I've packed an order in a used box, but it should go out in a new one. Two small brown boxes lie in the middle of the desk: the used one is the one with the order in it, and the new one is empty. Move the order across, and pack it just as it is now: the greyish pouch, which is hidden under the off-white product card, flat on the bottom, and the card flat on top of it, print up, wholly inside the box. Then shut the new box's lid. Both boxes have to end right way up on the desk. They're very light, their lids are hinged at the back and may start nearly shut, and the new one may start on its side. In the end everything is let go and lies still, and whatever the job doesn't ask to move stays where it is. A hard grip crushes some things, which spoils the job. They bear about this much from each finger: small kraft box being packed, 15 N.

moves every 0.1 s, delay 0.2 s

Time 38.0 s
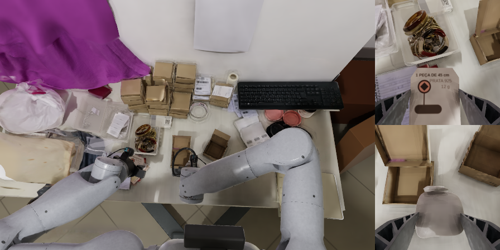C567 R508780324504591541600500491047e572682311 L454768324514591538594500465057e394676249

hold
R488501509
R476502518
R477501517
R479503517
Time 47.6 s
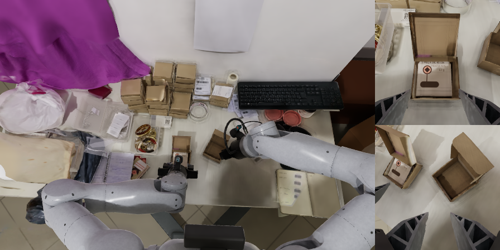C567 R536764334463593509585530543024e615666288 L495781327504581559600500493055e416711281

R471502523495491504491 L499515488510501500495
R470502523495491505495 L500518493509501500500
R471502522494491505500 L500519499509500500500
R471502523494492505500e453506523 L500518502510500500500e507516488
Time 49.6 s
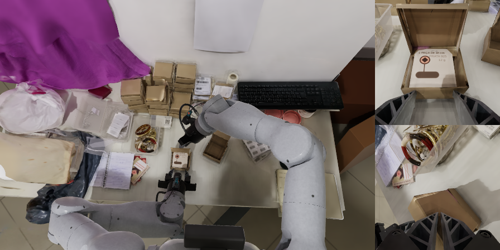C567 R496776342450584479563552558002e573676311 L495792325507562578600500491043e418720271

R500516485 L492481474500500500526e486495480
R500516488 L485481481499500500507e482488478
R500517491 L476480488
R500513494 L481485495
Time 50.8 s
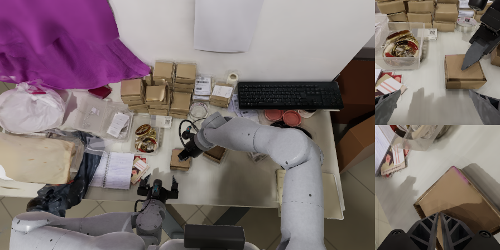C567 R496788333449583478563553557002e574682310 L479776316506562578600501491082e402705260

R504477502501500501540
R508481499500500500540
R510481500500500500540
R510482500500500500540
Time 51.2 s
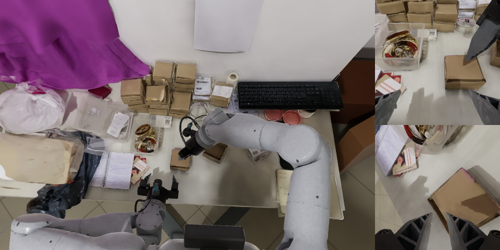C567 R497779333450584478563553557025e577675310 L479776316506562578600500491082e402705259

R510483500500500500536
R511484500500500500520
R511485500500501500506
R510487500
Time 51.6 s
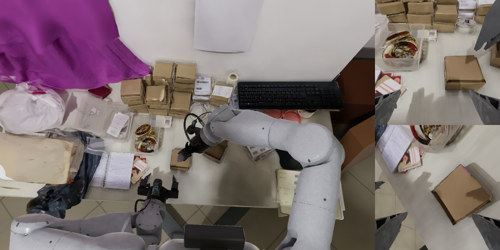C567 R501772333450584478563552558079e582670309 L479775316506562578600500492082e402705259

R508490500e503487498
R504494500e499490499
R503495500
R502494498
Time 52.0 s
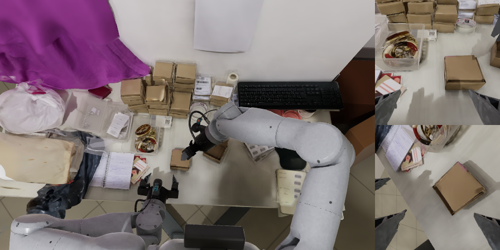C567 R504768333450584479563552557082e585666308 L479775316507562578600500491082e402705259

R504494498
R504495499
R504495499
R504495499
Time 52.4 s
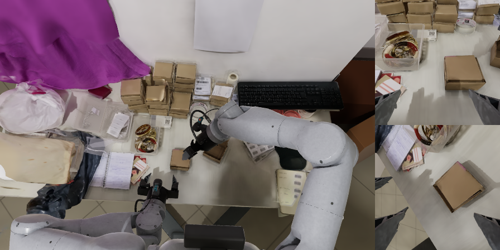C567 R505766333450584479563552557082e585664307 L479775316507562578600500491082e402705259

R503496499
R501498499e496494500
Re496495500 Le500502495
Le500502495
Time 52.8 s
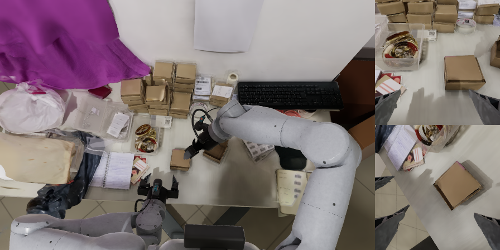C567 R507764333450584479563552557082e586662306 L479775316507562578600500491082e402705258

hold
hold
hold
hold
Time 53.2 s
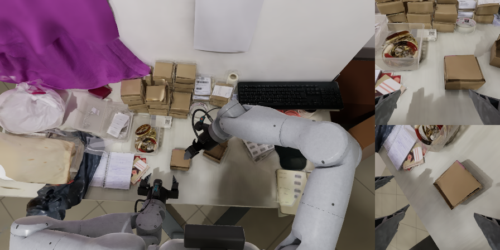C567 R507764333450584479563552557082e585661307 L479776316507562578600500491082e402705257

hold
hold
hold
hold
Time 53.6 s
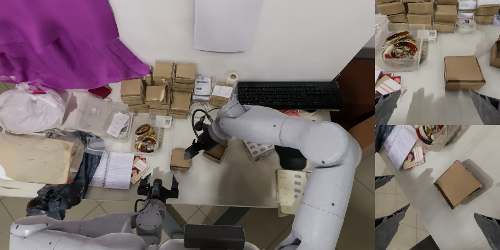C567 R507764333450584479563552557082e585661307 L479775316507562579600500492082e402705257

hold
hold
hold
hold
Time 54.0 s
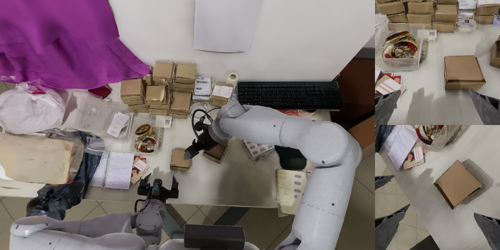C567 R507764333450584479563552557082e585661307 L479775316507562578600500492082e402705257

hold
hold
hold
hold
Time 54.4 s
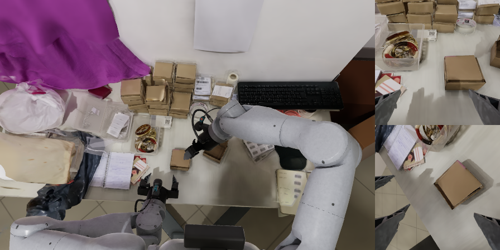C567 R507764333450584479563552557082e585661307 L479775316507562578600500491082e402705257

hold
hold
hold
hold
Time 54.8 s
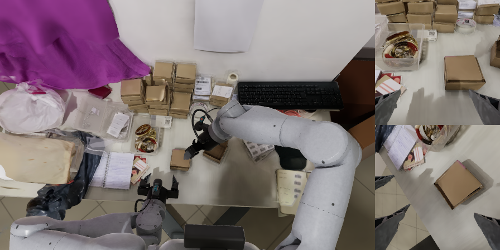C567 R507764333450584479563552557082e585661307 L479775316507562578600500491082e402705257

done
